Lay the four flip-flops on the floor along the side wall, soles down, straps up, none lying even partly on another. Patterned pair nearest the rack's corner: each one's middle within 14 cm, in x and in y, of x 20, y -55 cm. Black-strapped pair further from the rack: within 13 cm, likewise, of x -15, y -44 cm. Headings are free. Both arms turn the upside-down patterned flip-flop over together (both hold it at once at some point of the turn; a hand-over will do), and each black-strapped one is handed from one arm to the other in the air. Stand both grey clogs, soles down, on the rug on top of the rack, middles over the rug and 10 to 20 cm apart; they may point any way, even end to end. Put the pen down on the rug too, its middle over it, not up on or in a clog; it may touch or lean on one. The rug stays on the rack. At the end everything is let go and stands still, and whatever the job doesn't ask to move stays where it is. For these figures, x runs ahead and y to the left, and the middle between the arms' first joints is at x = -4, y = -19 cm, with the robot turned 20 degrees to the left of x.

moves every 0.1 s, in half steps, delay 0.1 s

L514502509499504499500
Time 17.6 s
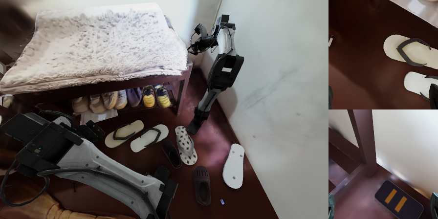C560 R548610431435555552562499578098 L427611281465588531564498577098

L527506516499506499500
L559512531495514497500
L584512538495518497500
L608508541494524500500
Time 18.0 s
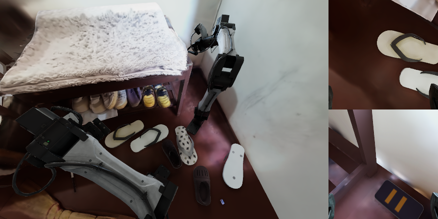C560 R548610431435555552562499578098 L435615287472591531571498571098

L621510540494526500500
L627516537494528500500
L625522533496526498500
L623524527496526498500
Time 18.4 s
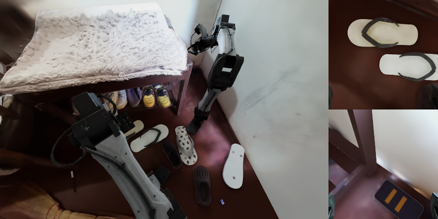C560 R548610431435555552562499578098 L457618296481592533585498553098

L622524523496526498500
L622524520497526500500
L622526517499524499500
L624526516500524500500
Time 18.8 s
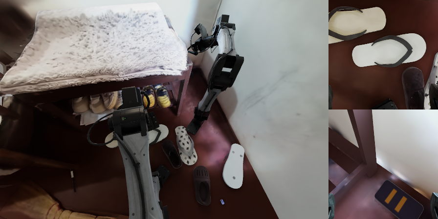C560 R548610431435555552562499578098 L481624301491594532595499532098

L624524516503522500500
L625528512504522502500
L627534511504522502500
L632538504503522503500
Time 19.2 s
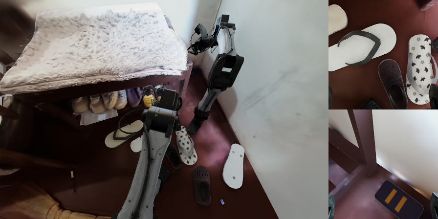C560 R548610431435555552562499578098 L505629303498594534599497511098

L636536500504522502500
L638538493507520502500
L640540489508520503500
L639542482511520504500
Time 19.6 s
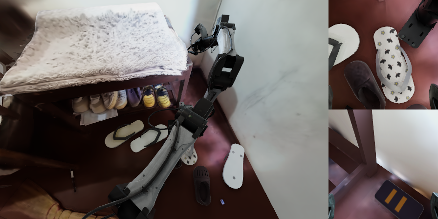C560 R548610431435555552562499578098 L531636301506593536600497492098

L639542479514518504500
L638542472515518502500
L636544470518518503500
L639540467521518500500
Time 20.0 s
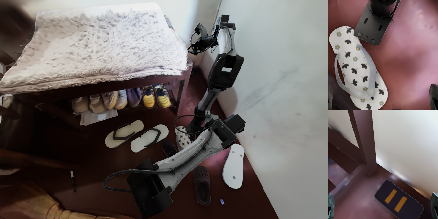C560 R548610431435555552562499578098 L557646295510592539597499476098

L642534468523516499500
L647528464526516493500
L651524462528516489500
L646526456529516488500
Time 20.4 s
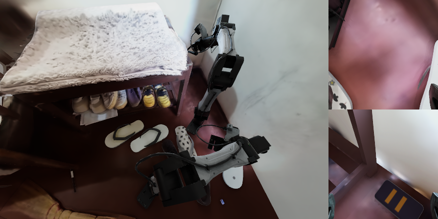C560 R548610431435555552562499578098 L580657286517588545593501463098

L643528456529516488500
L623532464525514489500
L609534473523510490500
L576532492519506491500
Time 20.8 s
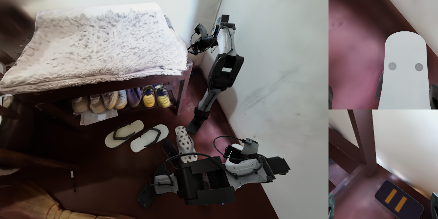C560 R548610431435555552562499578098 L601667278525582551589501454098

L555528505515504492500
L533516513512502495500
L520514514510502499500
L513506512508502501500
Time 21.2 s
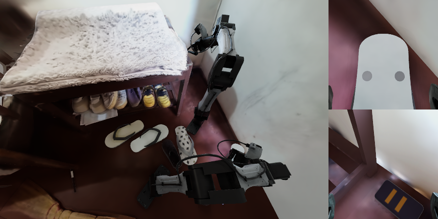C560 R548610431435555552562499578098 L607673277529579554588499453098

L509500510508500501500
L507496507508500501500
L507496507507500502500
L505498509506500500500
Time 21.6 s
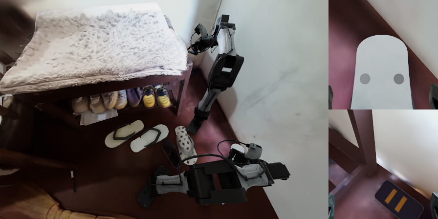C560 R548610431435555552562499578098 L607673278529579554588500453098

L507498507
L507496507
L507494505
L507492502
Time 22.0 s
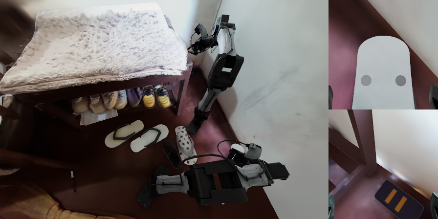C560 R548610431435555552562499578098 L607674278528578556588502453098

L507490502
L507492502
L506494500
L504496499
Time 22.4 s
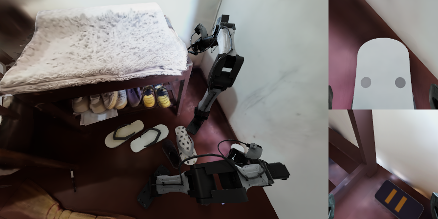C560 R548610431435555552562499578098 L608673278529577556588502453098

hold
hold
hold
L503506503
L505512509500502500500
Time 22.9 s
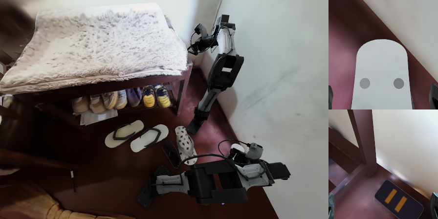C560 R548610431435555552562499578098 L608673278530577556588501453098

L509528513
L510542518500506503500
L502538517500504506500
L495540518498502507500
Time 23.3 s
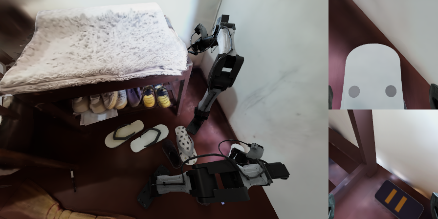C560 R548610431435555552562499578098 L612676280532576557587500451098

L495540515497502505500
L493542514497502505500
L488542511495502507500
L487538509495502507500
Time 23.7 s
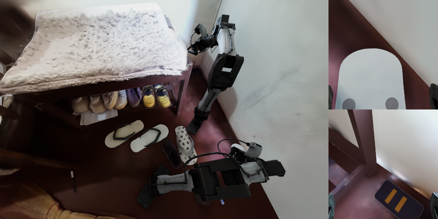C560 R548610431435555552562499578098 L613679282533575557587500450098

L485538508495500507500
L483542507497500508500
L483544507497500508500
L483540507495500507500
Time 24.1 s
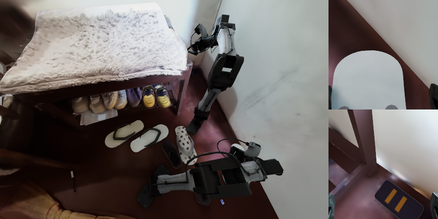C560 R548610431435555552562499578098 L614682283534575557587499450098

L481540506495500507500
L479536503495500510500
L479534503495500510500
L480530502495500507500
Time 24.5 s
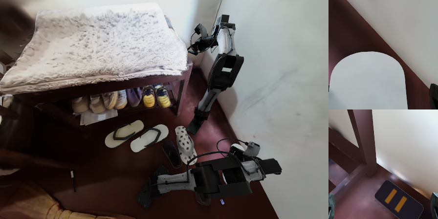C560 R548610431435555552562499578098 L614683283533575557587500450098

L480526502495500507500
L480524502495500507500
L479526503495500507500
L480524502495500507500
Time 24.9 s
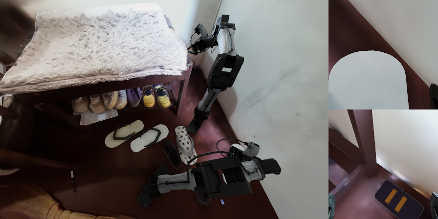C560 R548610431435555552562499578098 L614684283533576557587500450098

L486516502497500505500
L494508500
L496504498
L496504498
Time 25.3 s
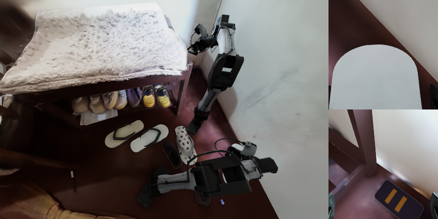C560 R548610431435555552562499578098 L612686284531577556587501450098

hold
hold
hold
L499502499500500500460
L499502499500500500460
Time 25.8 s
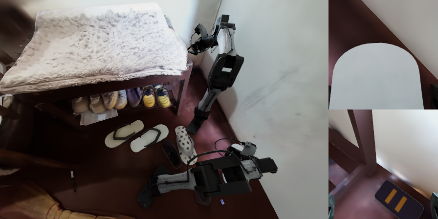C560 R548610431435555552562499578098 L612686284531577556587501450078

L500500500500500500460
L501500499500500500460
L501498499500500500460
L501498499500500500460
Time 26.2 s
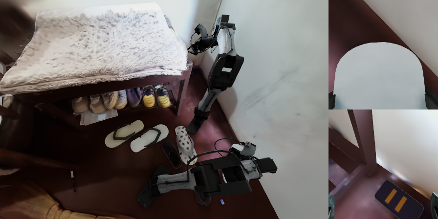C560 R548610431435555552562499578098 L612686284531577556587501450071

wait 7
L503498500
L504498499
L503498500
L503498500
L503498500
L503498500
R493486493500500503474 L500488500
R488470484500500506474 L496480498
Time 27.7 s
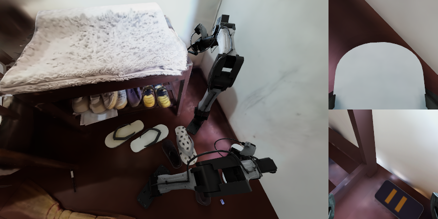C560 R548610431435555552562499578086 L611687284530577556587502450071

R475436466502500511487 L487458498499500496490
R463400450505500517500 L480436499498498494490
R448354429513500523500 L457410503492492488490
R437322411517498528500 L443390508489486478490
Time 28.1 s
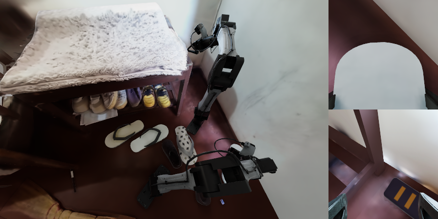C560 R545605426433554550564508577073 L607685283527580554587505450071

R430316394517496531500 L425370521480474462490
R429324387514494533500 L407364531472466453490
R425344376508490533500 L392368534468462448490
R423356368502488533500 L389376529466460447490
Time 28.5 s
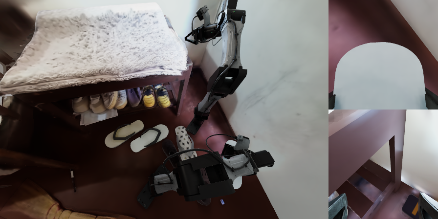C560 R535580411425542552561512578073 L593667287533581549592484464071

R417376357500482530500 L390382523467462444490
R416392348497476527500 L390386520465464443490
R418414338491470524500 L391388527467464441490
R422428334490466519500 L395390532470464439490
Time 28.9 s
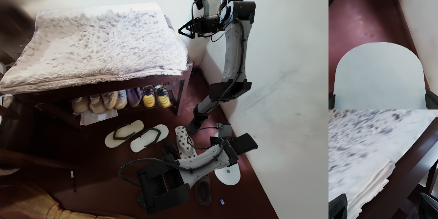C560 R521565389415533541549521585073 L574649294543578545589457489071

R434442332488462516500 L400402543474466440490
R445452332485462513500 L403414551474466443490
R463460338482462510500 L408432565476468449490
R475466345480462507500 L412446573479472452490
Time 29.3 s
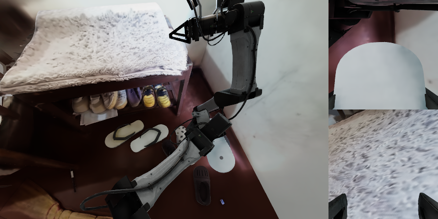C560 R508558361405529512521531593073 L556634307552570550573434516071

R492474355479460503500 L416460574477474453490
R501482363477458501500 L422466572476478449490
R511494370476458497500 L429464550472480442490
R516502373475456493500 L433466530467480436490
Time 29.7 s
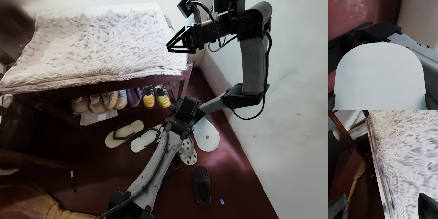C560 R505557335407529478492542590073 L538632322555565552552425540071

R523520384473458484500 L433452503465480430490
R521532394473460479500 L429442486463476428490
R521536409477464475500 L418428474469470429490
R522536422480470475500 L410408473480464429490
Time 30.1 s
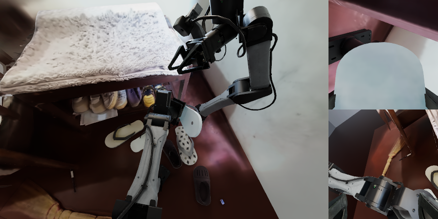C560 R509561313422533446470556577073 L521629326562558552517425564071

R518528444486480481500 L400398466494458436490
R514520461490486485500 L398402460499456445490
R511506482495496494500 L405402450507454454490
R509496495 L414402448512454460490
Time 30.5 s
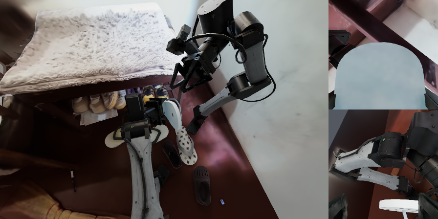C560 R510567304435538435468565569073 L500616323556544570476427565071

R506494500 L435398456518460468490
R507492502500504506500 L450400464517466474490
R507492502501504504500 L472410477515476481490
R505492503501504504500 L483412483519482488490
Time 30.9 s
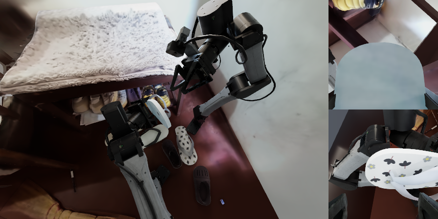C560 R511567304434538435469565569073 L488605319543534584453430553071

R505492503 L497430484516490494490
R504494502 L502450485513496497490
R503494500 L504460486511498501490
R503496500 L505466488511500501490
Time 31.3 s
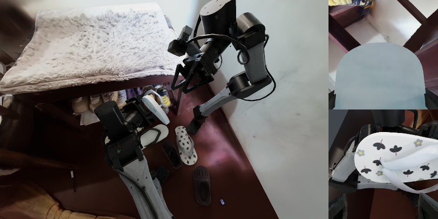C560 R511566304433537436469565570073 L487601319540531586448430549071

L505466488513500502490
L505466488513500502490
L508470488511502504490
L506478492507502502490
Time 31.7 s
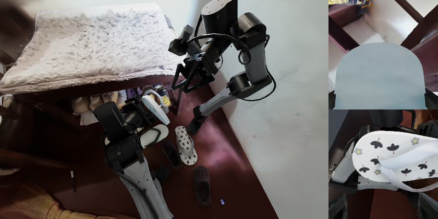C560 R511566305433537436469565570073 L487598318539528588448428546071

L504488496
hold
hold
hold
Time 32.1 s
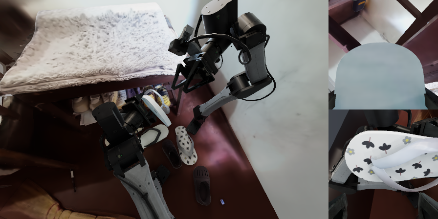C560 R511566305433537436469565570073 L488596317540527588449427546071

R492500494
R485504489
R470514476497500497500
R454530466496502490500
R447540464497506487500
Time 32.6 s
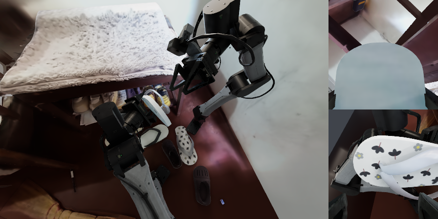C560 R509565300434533432463564567073 L488596317540527588449427546071

R445542466497510487500
R449544470499510487500
R452544476501510486500
R459540483502510487500
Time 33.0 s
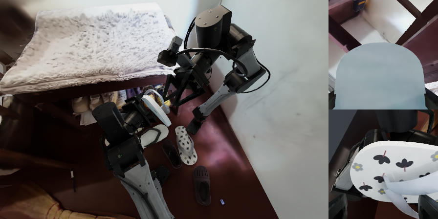C560 R502568293435534432465566566073 L488596317540527588449427546071

R468532488502508490500
R482524495502506493500
R487522498502504496500
R487522498502504496500
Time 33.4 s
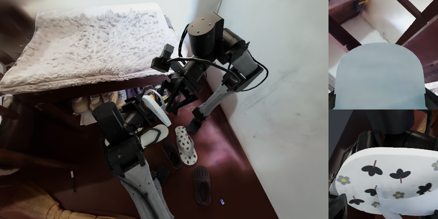C560 R499570292434535433467567567073 L488596317540527588449427546071

R490520498502502496500
R494516500
R494516500
R496512501
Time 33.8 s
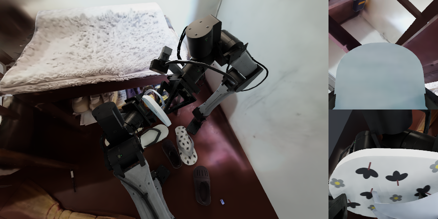C560 R498572291434536434468567567073 L488596317540527588449427546071

R497508500
R499502501
hold
hold
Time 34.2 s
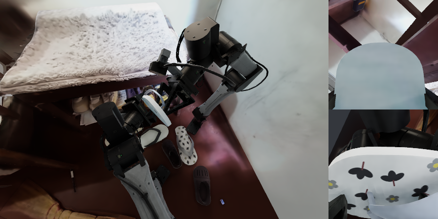C560 R498572291434536434469567568073 L488596317540527588449427546071

R501500501501502499460
R501500501501502499460
R500500500501500499460
R500496497499498501466 L499506501
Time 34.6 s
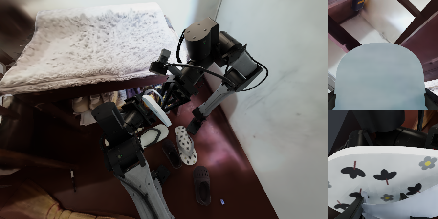C560 R498573292434537435470567568029 L488596317540526588449427545071

R500498497500498500472 L499506501
R499498499501498501473 L500506500
R499498499501500501473 L500506500
L500506500
L500506500
L500506500
L500506500
L500506500
L500506500
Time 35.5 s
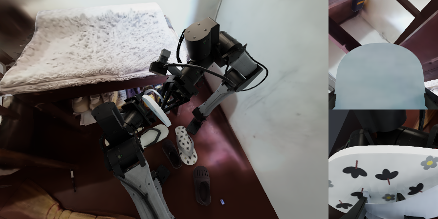C560 R498573292434537435470567568028 L488595317540526588449427545071

L500506500
L500506500
L500506500
L500506500
L500506500
L500504500
L501504501
L500504500499500499528
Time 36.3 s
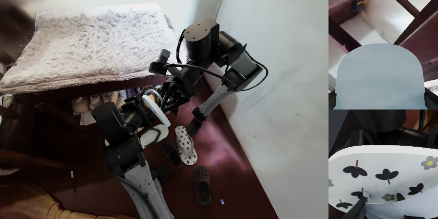C560 R498573291434537435470567568028 L487595317540526588449427545071

L500504500499500499528
L500504500500500500523
R505496503
R505494503
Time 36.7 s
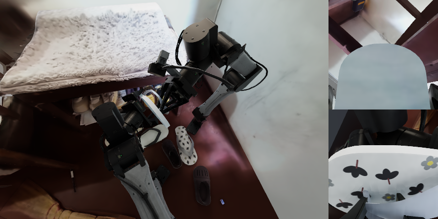C560 R497573291434538435470566569028 L487596317540527588449427546097

R505494503
R505494503
R505494503
R505494503 L496496493
R505496503 L492496485
R503496503 L486492472
